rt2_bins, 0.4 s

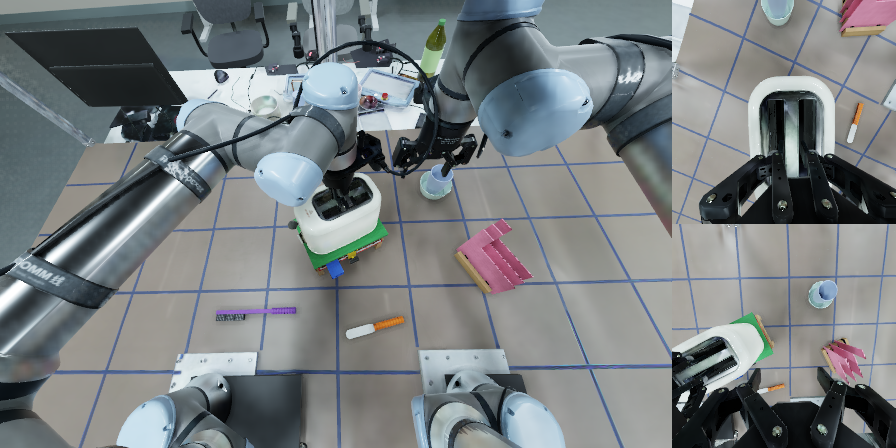R 498 -215 373, -1 -1 -100, -1 -100 1, 88. L 479 -22 298, 1 0 -100, -90 -44 -1, 29. Camera 181 -34 810, 42 3 -91, -2 -100 -5

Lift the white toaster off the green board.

0 128 128 128 128 128 128 0 129 128 125 128 128 128 170
